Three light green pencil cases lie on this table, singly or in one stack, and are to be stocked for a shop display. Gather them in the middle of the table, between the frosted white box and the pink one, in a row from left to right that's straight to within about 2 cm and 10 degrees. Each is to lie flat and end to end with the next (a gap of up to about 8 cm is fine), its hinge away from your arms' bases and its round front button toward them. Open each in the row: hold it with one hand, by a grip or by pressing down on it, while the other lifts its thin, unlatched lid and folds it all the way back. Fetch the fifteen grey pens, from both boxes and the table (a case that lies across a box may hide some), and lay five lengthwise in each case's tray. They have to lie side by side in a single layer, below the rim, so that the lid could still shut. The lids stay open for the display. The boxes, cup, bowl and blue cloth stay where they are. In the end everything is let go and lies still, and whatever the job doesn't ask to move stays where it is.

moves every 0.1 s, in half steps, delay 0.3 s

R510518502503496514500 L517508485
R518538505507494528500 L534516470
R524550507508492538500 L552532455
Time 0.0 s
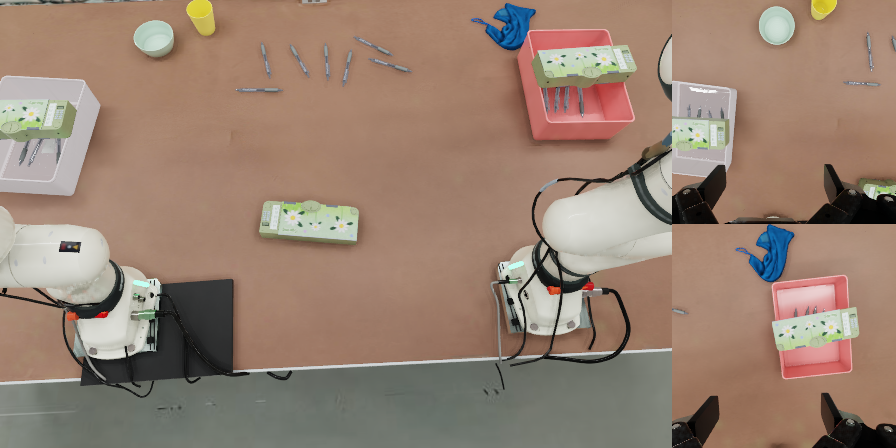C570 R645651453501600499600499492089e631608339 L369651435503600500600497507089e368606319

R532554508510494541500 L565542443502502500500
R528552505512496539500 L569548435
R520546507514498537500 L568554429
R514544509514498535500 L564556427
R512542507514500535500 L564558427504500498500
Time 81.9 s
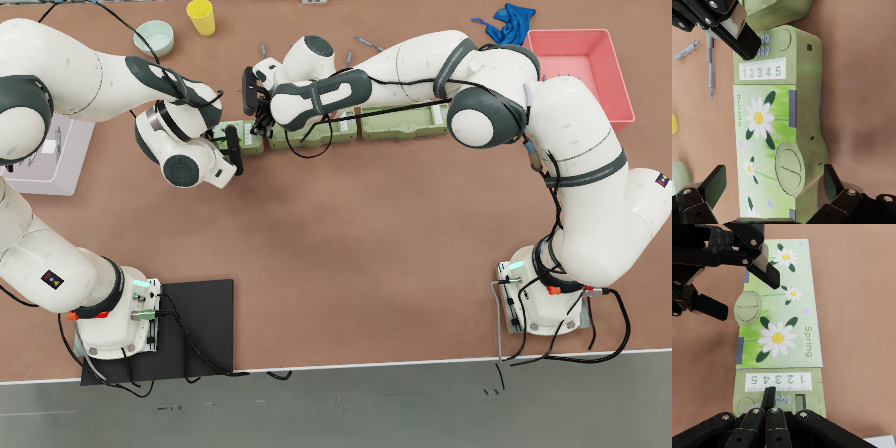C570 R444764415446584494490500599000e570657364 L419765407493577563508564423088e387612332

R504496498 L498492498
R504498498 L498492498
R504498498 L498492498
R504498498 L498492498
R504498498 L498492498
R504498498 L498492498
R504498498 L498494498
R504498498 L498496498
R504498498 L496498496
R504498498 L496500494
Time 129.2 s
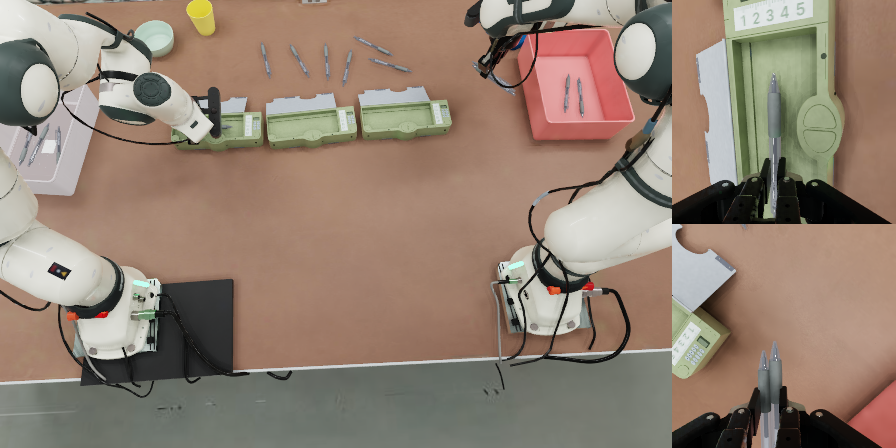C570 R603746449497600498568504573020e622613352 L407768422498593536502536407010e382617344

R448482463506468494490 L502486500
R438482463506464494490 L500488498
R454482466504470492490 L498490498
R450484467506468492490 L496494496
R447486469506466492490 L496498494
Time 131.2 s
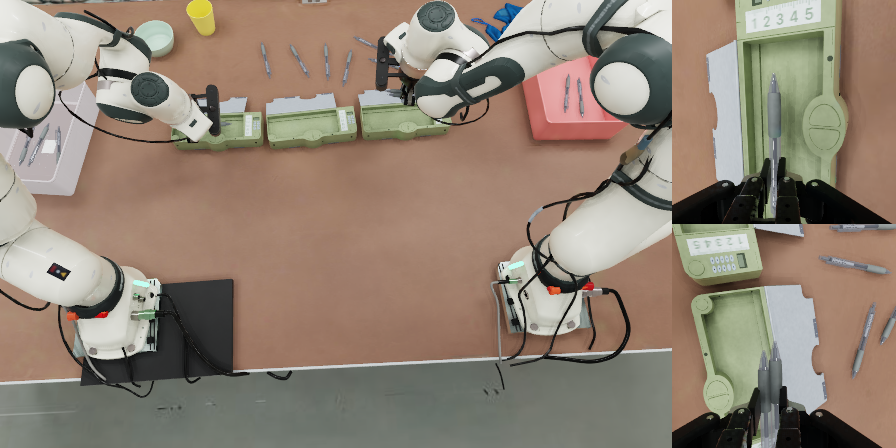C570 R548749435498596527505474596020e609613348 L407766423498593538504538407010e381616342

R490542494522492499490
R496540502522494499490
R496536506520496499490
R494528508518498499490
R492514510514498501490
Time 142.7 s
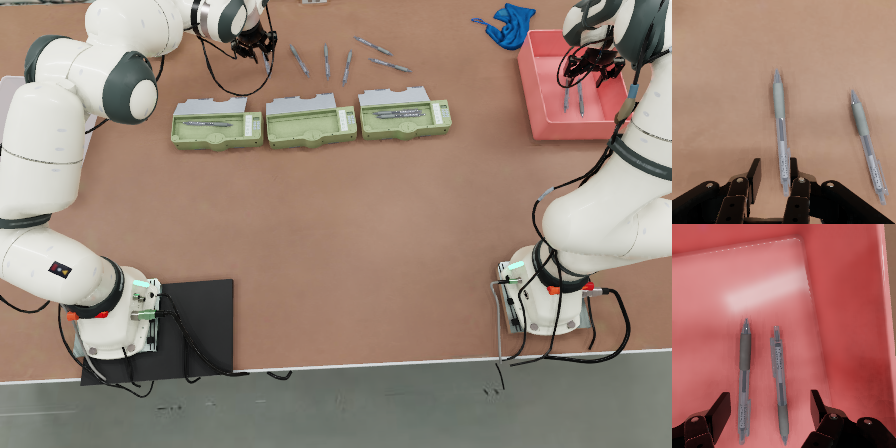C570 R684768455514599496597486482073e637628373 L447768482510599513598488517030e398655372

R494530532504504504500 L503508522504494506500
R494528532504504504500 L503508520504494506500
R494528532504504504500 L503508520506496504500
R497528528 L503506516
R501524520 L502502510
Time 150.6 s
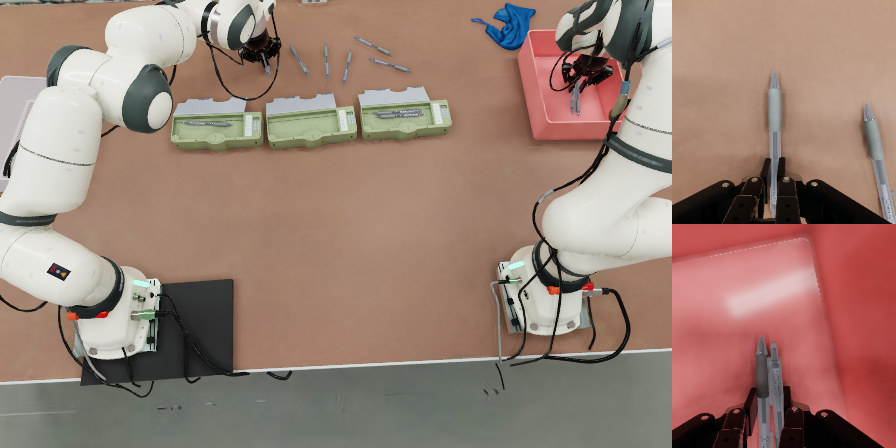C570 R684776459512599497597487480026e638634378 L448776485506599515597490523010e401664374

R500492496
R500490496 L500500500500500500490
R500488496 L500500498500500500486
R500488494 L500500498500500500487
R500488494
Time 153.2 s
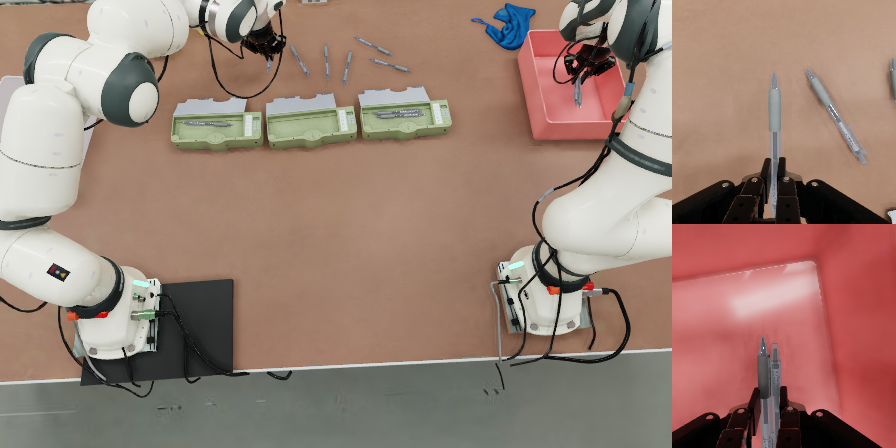C570 R682767461511599499598489486020e637630375 L454763478508599515599494489010e401651369

R499404474492472498490 L508480464504532506490
R479406473494470498490 L508478462504534506490
R461412470492468498490 L508478460506536508490
R444412465492464498490 L508480456506540508490
R454428464492472498490 L506482464504532506490
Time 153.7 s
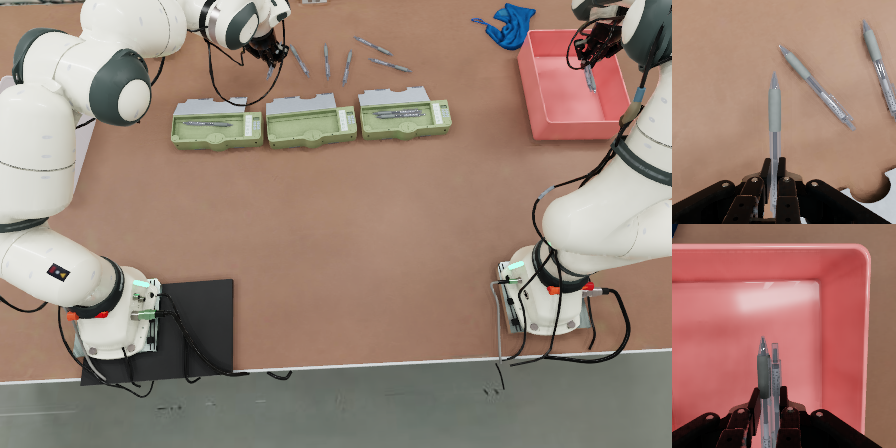C570 R681751462511599499599489501020e636623367 L456762471508599515596497471010e400645366

R446442459494470498490 L508480464504532506490
R440456457494468498490 L508480464506534508490
R426464454492464498490 L510480460506538508490
R442468457494472498490 L508480466506532506490
R438470457494470496490 L508480464506534506490
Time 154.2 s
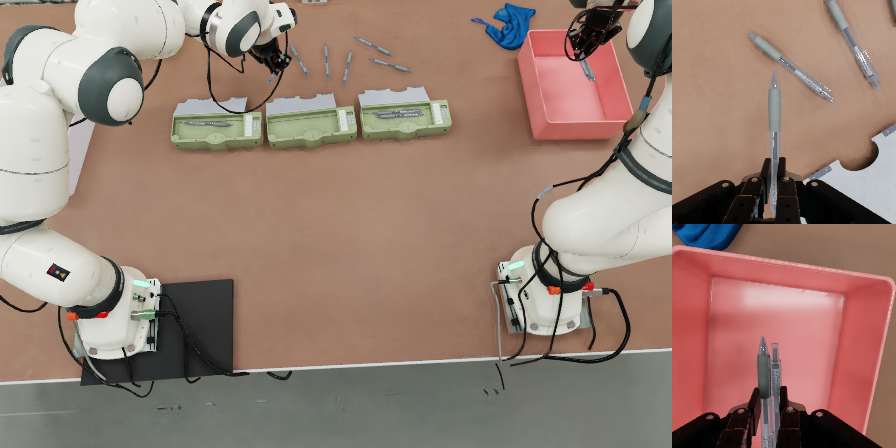C570 R669743462510599498598490518020e634618362 L459761464508599514589500455010e400641363

R438470457494468496490 L508480464506536508490
R430470457494466496490 L510480458506540508490
R446470461496472496490 L508480468506532506490
R444470461496470496490 L510478466506532506490
R442472461496468496490 L510478464506536506490
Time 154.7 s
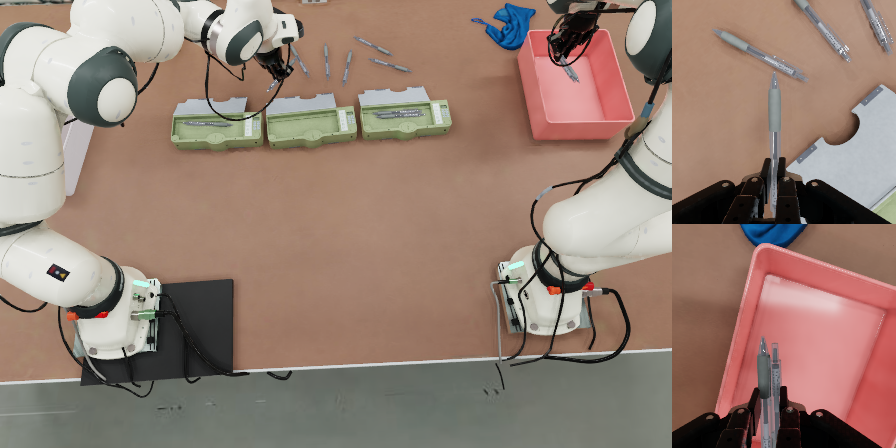C570 R653742459510600498594492534020e631616358 L461760457507599514580503440010e399638360

R434474459496464496490 L512478461506540508490
R450472461496470496490 L510480468506532506490
R448474461496470496490 L510480468506534506490
R446474461496468494490 L510478466506536506490
R438476461496466494490 L512478463506540508490
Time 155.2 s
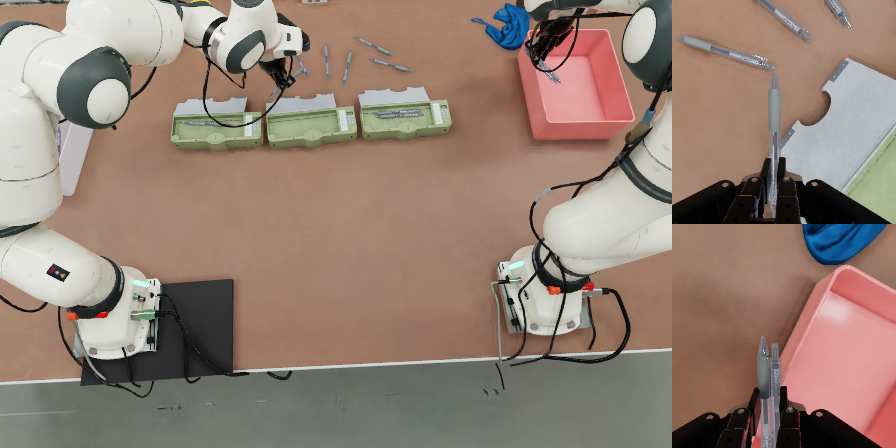C570 R638743457509600497587493549020e627615356 L464760450507599514568505427010e399635358

R454476464496472494490 L507478470506532506490
R452478462496470496490 L509478470510532506490
R450478461496468496490 L509478470514534505490
R442480459496464496490 L512478467516536507490
R458478464498470494490 L507480470514530505490
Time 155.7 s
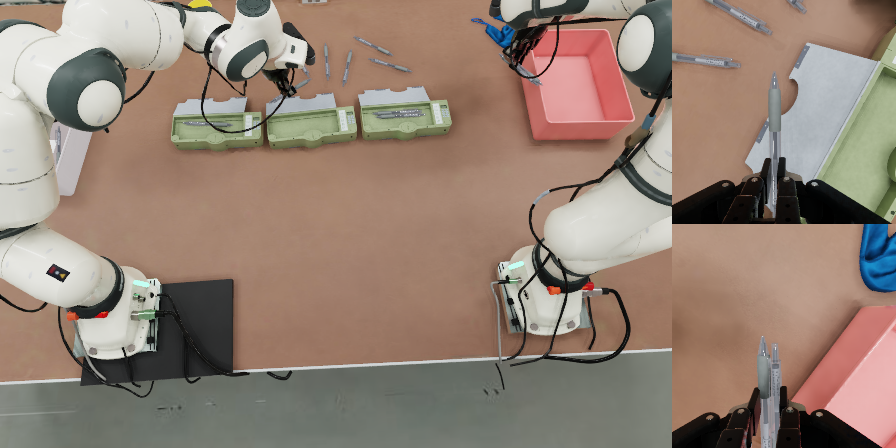C570 R623744454509600497579495561020e624614354 L467759443507599514555508417010e399632355

R454478464498470494490 L508478468516530507490
R452480464498468494490 L507478470518532507490
R442482461498464494490 L510478468520536509490
R460480466500470494490 L505480474516530507490
R458484466500470494490 L505480474516530507490
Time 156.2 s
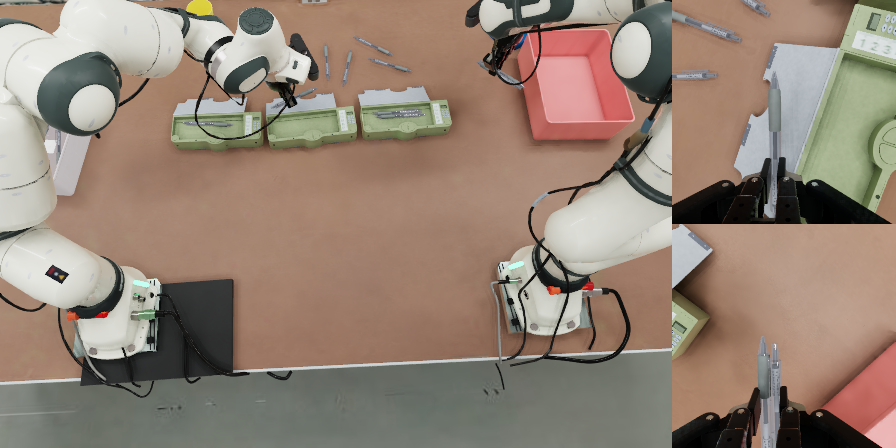C570 R609745450509600496568497573020e621614354 L470759437508598521541515410010e399629352

R456486468500468494490 L505482474518530509490
R446488467500466494490 L507484472520534509490
R461486474500470494490 L507484476518528509490
R457490474500470496490 L507490480516520507490
R455494476500468496490 L505494484514516505490
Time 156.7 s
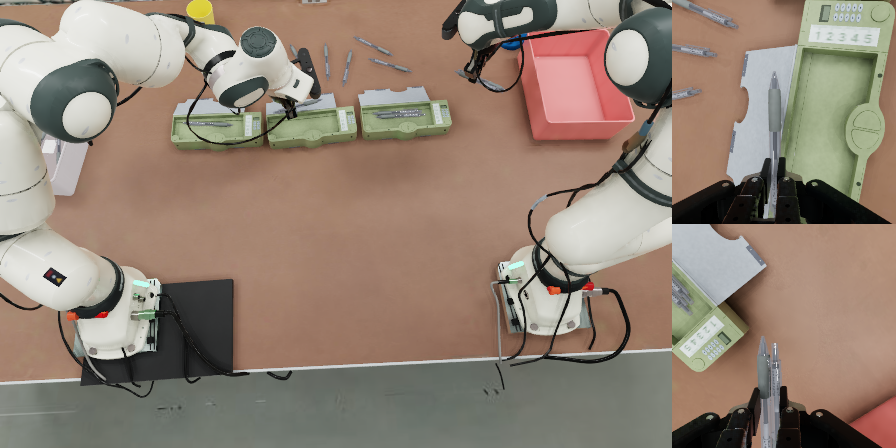C570 R596746446509599496557498582020e619614353 L472759432509596526527523407010e400627349

R445500475500464496490 L505500486516514505490
R459500480500470494490 L504498490512510505490
R453504482500470494490 L504498492512510503490
R451508484500468494490 L508498492512510503490
R441510485500464496490 L508502494512510503490
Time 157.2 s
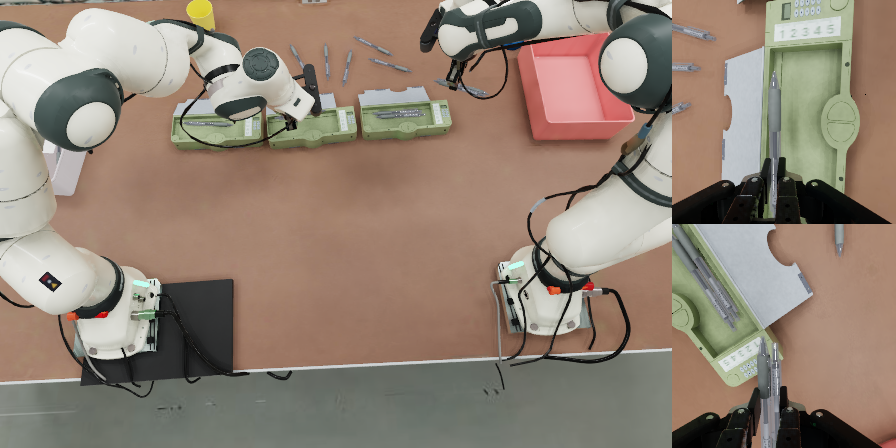C570 R580748440509599495541500591020e615614352 L473761426509594533515531406010e402626345

R454506492500470496490 L506500496510508502490
R450506496508470498490 L508506500508506502490
R446506499516468499490 L508510506506506502490
R450504500518468501490 L506512510506504500490
R444508489524466501490 L505514512506504500490
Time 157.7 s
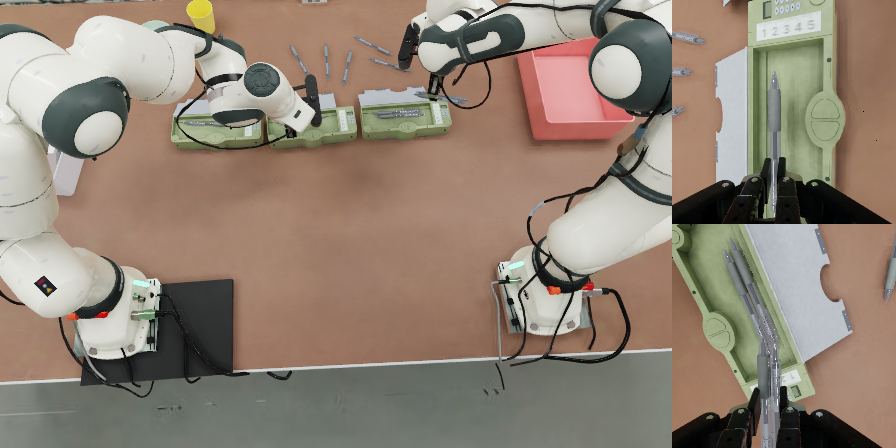C570 R568751434509599496527502596020e612615353 L474763424509593536512535407010e405626343

R441510483532464504490 L507516512504504500490
R461504486528472501490 L507510510504504500490
R457508480530474501490 L509506510504506500490
R457508482534474502490 L511502513506506500490
R467504488530480501490 L511500515506504502490
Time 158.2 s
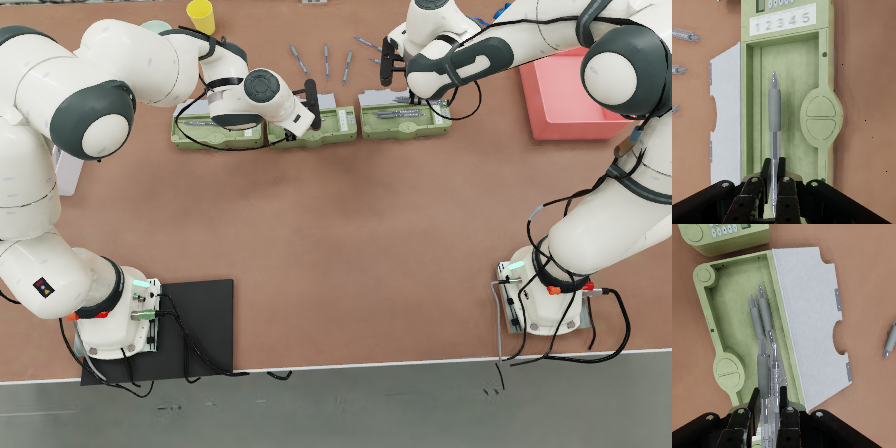C570 R554754433505599510510490599020e609615352 L473766423509593536512535407010e406627343

R475516489526484501490 L511500513506504502490
R484522495522488501490 L511498513504504502490
R488526501522490501490 L511498515504504502490
R492528502520492501490 L509498514504504502490
R494522502516494501490 L509498514504504502490
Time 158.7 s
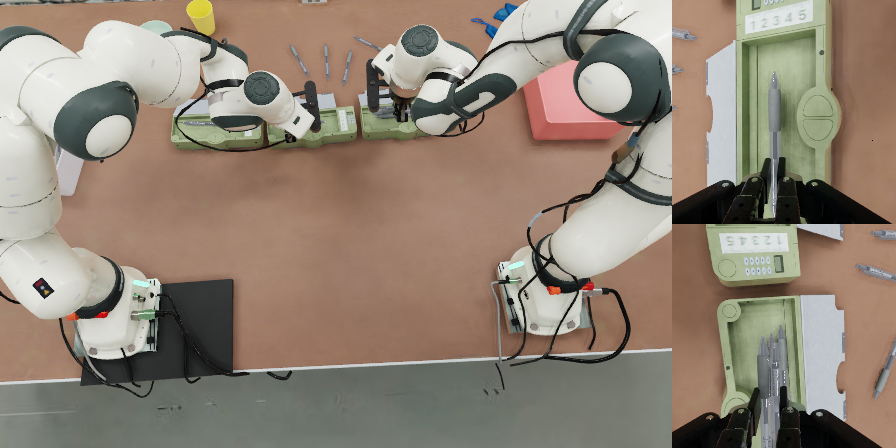C570 R544758429500596527497473596020e605616351 L473767423510593536512535407010e407627344

R500516504512496501490 L509498514504504502490
R506510508508496498490 L509498514
R507506514506498498490 L505500512
R509506516506498498490 L502502508
R507508518506498498490 L498502504
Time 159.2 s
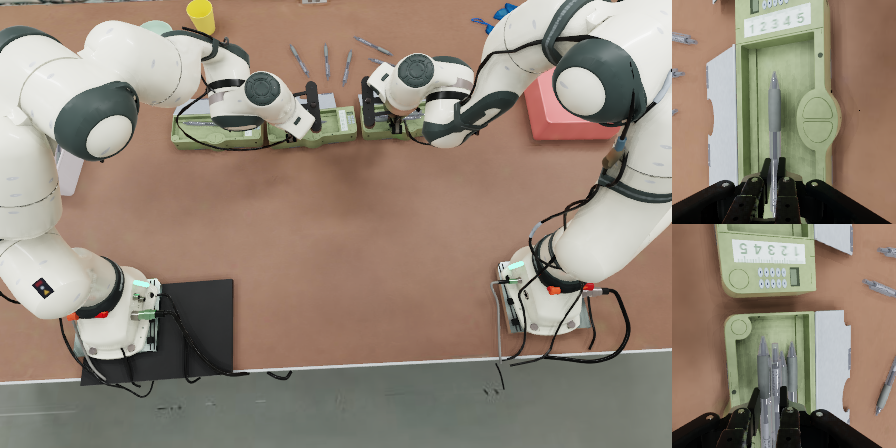C570 R541764427497594534494465594020e600619353 L474766423510592537510536407010e407628344

R507506518506498498490
R505504516506498498490
R505498516506498498490
R503494516506498498490
R505490516506498498490 L500498496
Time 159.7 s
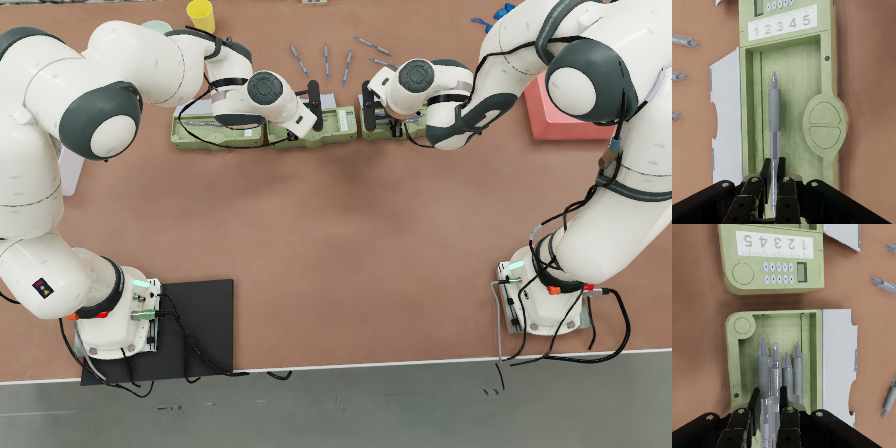C570 R541767427497594535494465594020e599620354 L474767425509592538510537408010e408628344

R505490516506498498490 L500498496
R505490516 L500498496
R503492512
R502494506
hold
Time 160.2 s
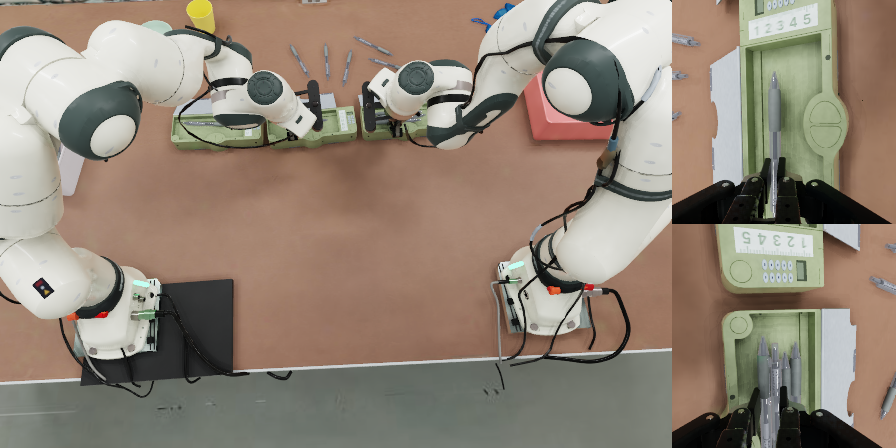C570 R542767428497593536493463593020e598620354 L474767425509592538510537408010e408628345

hold
hold
hold
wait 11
R502504500 L498508494
R502510502 L497516488500498498490
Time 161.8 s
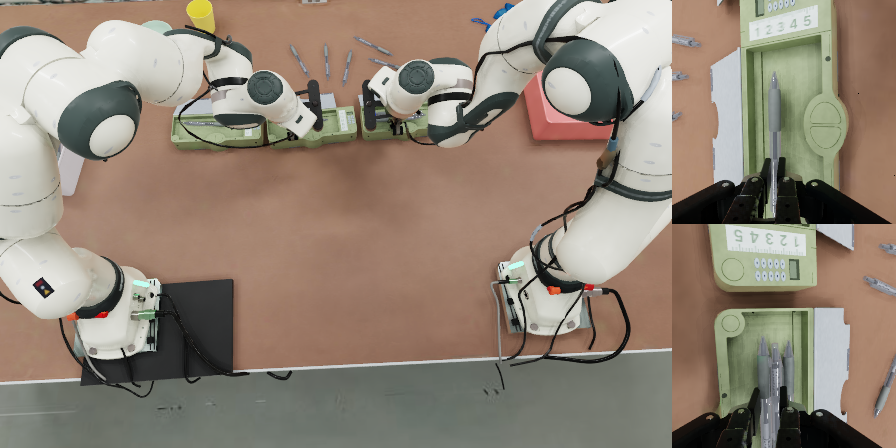C570 R542767429497593537493463592020e599620354 L474766425509592538510537408010e407628344

R502514504500502500514 L496518494500498498514
R500516504500502500512 L500518502500498498512
R498518508498500500512 L504514510500500498512
R496518510498500500505 L503514516
R493520516 L505514522
R493520522 L505516528
R493520526 L504516532
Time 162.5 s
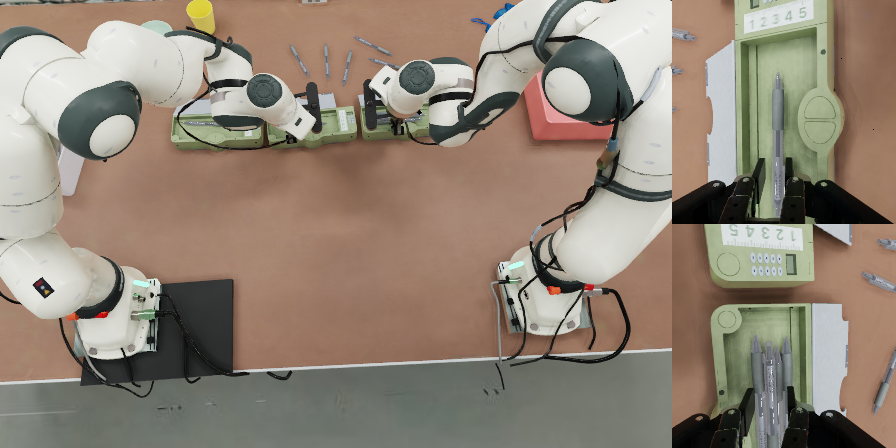C570 R543767430498593538494462592032e598620354 L473768424509592538511537408022e407628345

R491520530 L508516536
R493520524 L512516533
R493520518 L517516527
R491520512 L519502517
R492520508 L520486509
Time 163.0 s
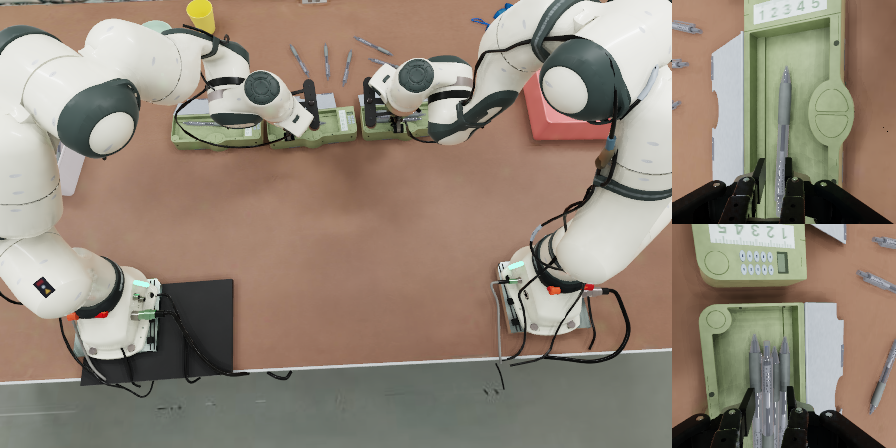C570 R543767432498592539494461592032e598621355 L471767426508592538513537408021e407628345

R492504504 L516464503
R494488500 L508446498
R494464494 L501442520502508504500
R496442490 L496444540504516510500
R499428512490502502500 L493464562503528516508
